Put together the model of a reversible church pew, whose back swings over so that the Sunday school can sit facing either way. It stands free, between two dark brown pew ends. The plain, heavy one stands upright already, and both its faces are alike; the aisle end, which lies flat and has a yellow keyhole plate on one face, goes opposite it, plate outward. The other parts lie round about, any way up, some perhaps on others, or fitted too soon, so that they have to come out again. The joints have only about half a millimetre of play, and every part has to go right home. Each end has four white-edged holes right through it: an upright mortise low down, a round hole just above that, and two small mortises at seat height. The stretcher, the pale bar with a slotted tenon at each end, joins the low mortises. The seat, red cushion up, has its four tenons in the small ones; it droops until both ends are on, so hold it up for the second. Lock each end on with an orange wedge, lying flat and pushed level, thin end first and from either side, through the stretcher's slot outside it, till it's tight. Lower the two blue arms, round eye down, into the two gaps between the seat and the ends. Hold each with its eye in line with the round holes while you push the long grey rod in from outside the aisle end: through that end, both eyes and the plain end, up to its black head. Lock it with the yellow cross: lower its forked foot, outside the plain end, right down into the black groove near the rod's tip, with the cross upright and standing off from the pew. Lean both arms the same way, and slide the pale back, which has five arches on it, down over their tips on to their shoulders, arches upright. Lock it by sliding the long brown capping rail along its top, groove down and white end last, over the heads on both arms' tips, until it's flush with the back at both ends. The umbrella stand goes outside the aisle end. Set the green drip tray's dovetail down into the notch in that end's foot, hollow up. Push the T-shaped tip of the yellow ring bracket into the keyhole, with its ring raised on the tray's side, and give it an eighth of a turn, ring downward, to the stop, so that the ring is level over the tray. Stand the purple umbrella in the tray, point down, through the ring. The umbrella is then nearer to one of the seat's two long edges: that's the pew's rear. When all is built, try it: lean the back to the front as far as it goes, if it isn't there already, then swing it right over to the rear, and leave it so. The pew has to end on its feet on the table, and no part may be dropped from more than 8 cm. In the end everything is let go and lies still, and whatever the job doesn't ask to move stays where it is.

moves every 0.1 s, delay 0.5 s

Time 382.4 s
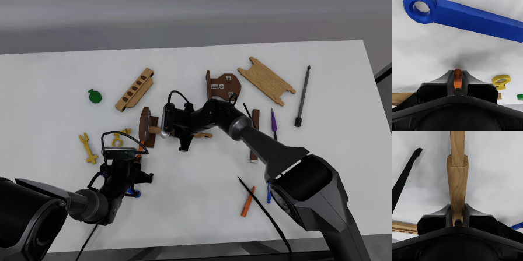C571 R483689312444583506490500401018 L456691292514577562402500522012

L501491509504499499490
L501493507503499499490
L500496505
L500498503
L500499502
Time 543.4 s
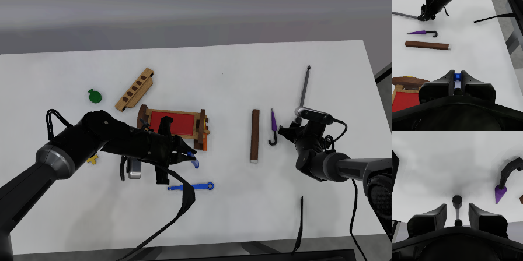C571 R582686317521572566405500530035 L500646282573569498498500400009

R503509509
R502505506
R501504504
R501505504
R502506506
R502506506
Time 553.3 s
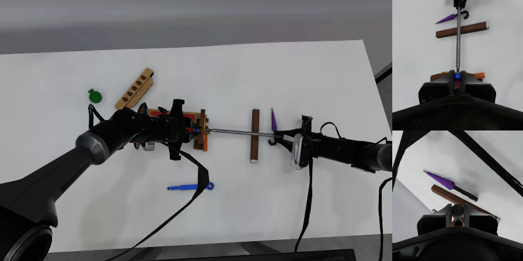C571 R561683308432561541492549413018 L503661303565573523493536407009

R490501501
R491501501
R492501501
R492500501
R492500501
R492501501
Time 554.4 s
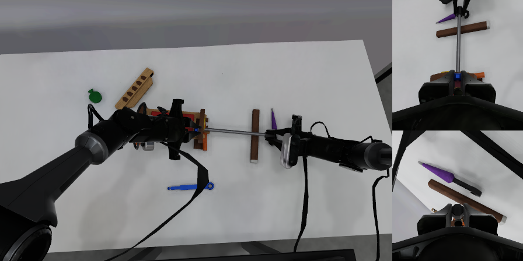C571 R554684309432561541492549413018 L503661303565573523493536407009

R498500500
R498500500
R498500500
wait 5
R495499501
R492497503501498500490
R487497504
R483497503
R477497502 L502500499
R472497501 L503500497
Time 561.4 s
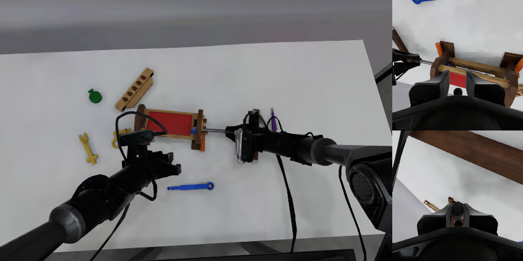C571 R525684311432562540494549413018 L481664287536580549407525527025

L498532471507543500500
L504532471505543493500
L508531471503542488500
L515525478505540484500
L519520483506538482500
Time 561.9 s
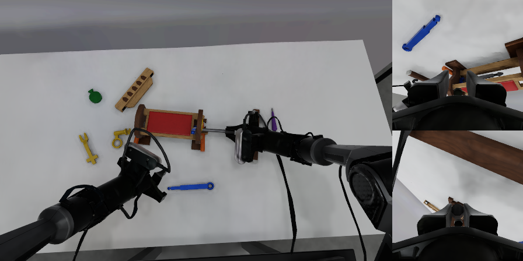C571 R525684311432562540494549413018 L477671282547577543428504569026

L516510488505526487500
L510502491502514492500
L506497494500505495500
L504497496500502497500
L503497496500501497500
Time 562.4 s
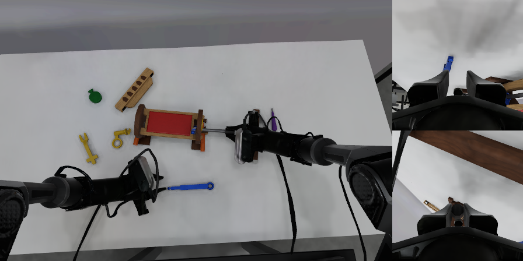C571 R525684311432562540494549413018 L479685273571569514477504597026

L503497496
L503498496
L502499497
L501500497
hold
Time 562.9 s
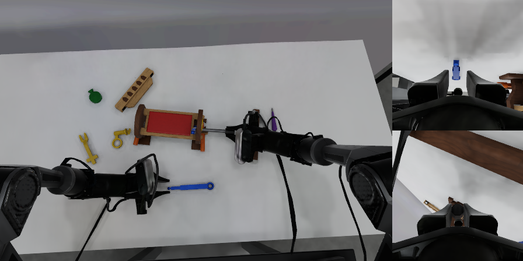C571 R526684311432562540494549413018 L482687272577563504494501600026

hold
hold
L505504500
L510508500499500500500
L512510500
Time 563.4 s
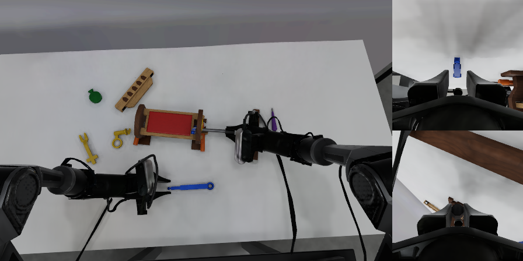C571 R526684311432562540494549413018 L483686271579561504495500600026

L512509500
L508504503
L507503504
L508503504
L509504504
L509504504
L509504505
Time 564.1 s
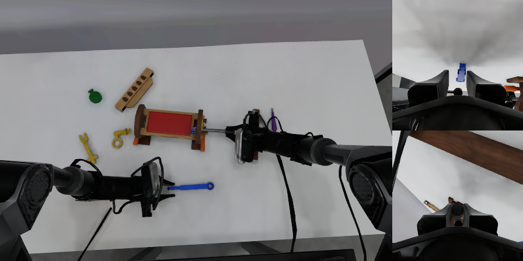C571 R526684311432562540494549413018 L486690270579562502495503600026

L506502505
L504501504
L503500504
L503499504
L503499503501501500474
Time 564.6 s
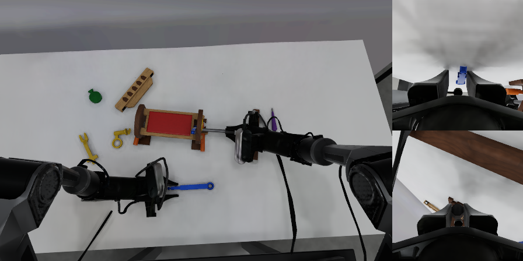C571 R526684311432562540494549413018 L488692270579562502494503600026

L502499503501500500474
L502499503500500500489
L501500502500500500493
L500500501500500500493
L500500500500500500493
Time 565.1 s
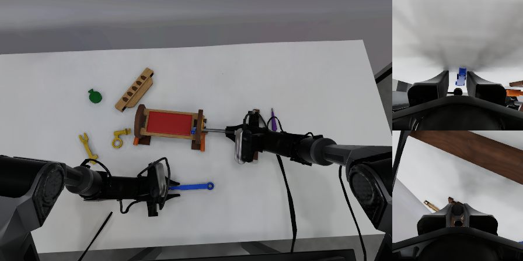C571 R526684311432562540494549413018 L489692270579562503495503600011

hold
hold
hold
hold
L499487500500498502493
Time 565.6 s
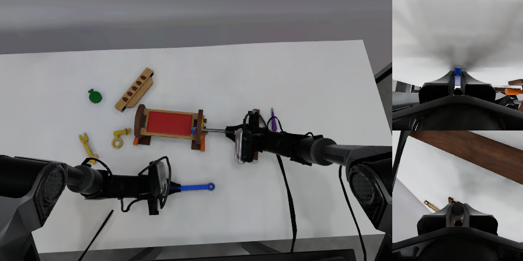C571 R526684311432562540494549413018 L489692271579562503495502600008

L499474500500496504493
L498463504501485511493
L495459505501474517493
L492460509500465518493
L488461513499459515493
L486464515495457509493
L485466515492456504493
L485470514488457499493
L487472513486458496493
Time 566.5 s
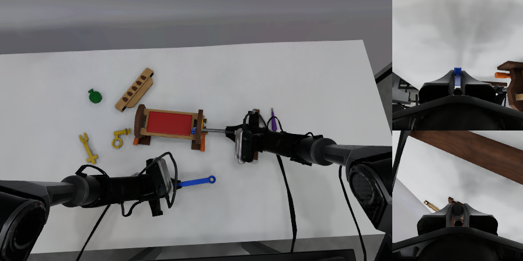C571 R526684311432562540494549413018 L490680273569571517479498598008

L489472515484459492493
L491472514484460490493
L491474512482462487493
L492475511481463486493
L493477510480466485493
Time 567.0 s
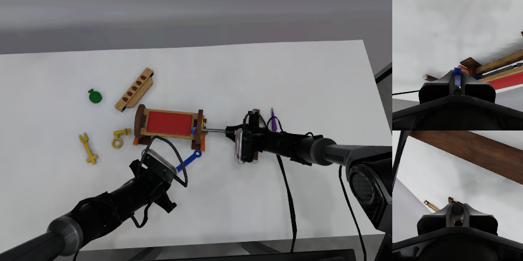C571 R526684311432562540494549413018 L484665278540581543425502566008

L492477511479466484493
L492478511479467483493
L492478511478467482493
L493478510477469481493
L493479510476470480493
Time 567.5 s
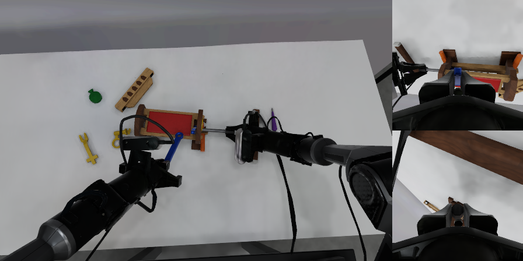C571 R526684311432562540494549413018 L481657282531585543405524521008

L493482510476471479493
L493484510475472478493
L493485510474474477493
L494484511474475476493
L494483513474477475493
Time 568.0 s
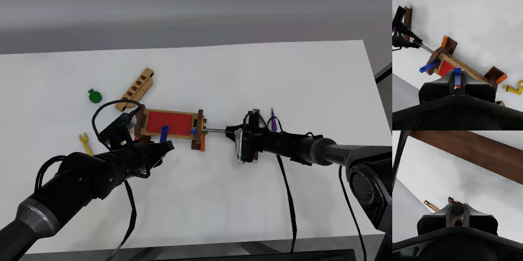C571 R526684311432562540494549413018 L479649287535588532420546463008

L493483514474478474493
L484485526483481479493
L476487538491484485493
L473503535493488492493
L474519526492491496493
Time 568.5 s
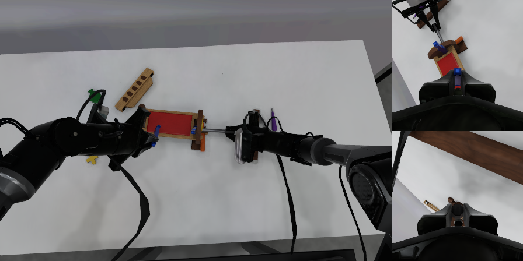C571 R526684311432562540494549413018 L476643293552582522459547422008

L485518510493496498493
L494509502495499498493
hold
L501495498
L500496498
